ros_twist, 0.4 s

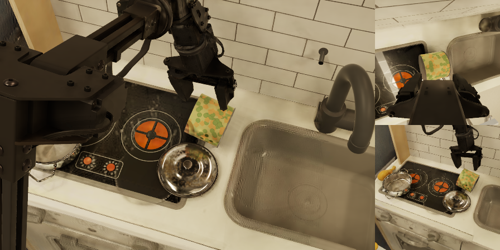R 387 -38 101, -1 -27 -96, -8 -96 27, 55. Camera 18 -160 653, 48 20 -85, 38 -93 0

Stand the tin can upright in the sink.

twist: {linear: {x: 0.000, y: -0.011, z: -0.045}, angular: {x: 0.19, y: -0.01, z: 0.04}}
gripper: {position: 0.056}
